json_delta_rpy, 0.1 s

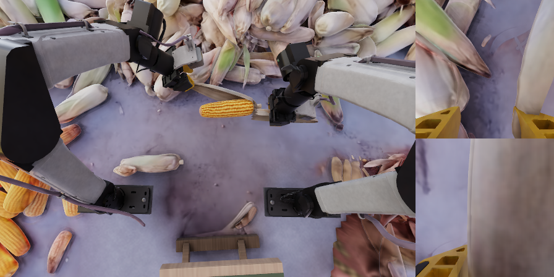R 263 -204 104, -1 5 -100, -100 0 1, 25. L 371 61 149, 11 -62 -78, -98 -17 0, 41. Camera 54 -5 660, 23 2 -97, 2 -100 -1

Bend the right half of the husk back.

{"right": {"grip": 0.00}, "left": {"position": {"x": 12.2, "y": -5.3, "z": -1.2}, "grip": 0.43}}
